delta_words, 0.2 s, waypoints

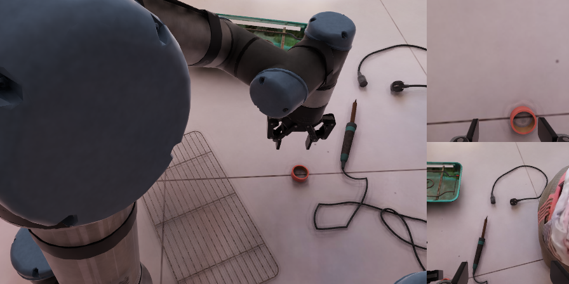R 428 283 429, 9 86 50, 98 0 -17, 87. L 183 629 447, 0 100 -1, 100 0 -2, 66. Camera 715, 0 81 59, 100 0 0

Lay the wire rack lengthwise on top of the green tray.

L left 100 down 6 near 47 ccw 12 open 1
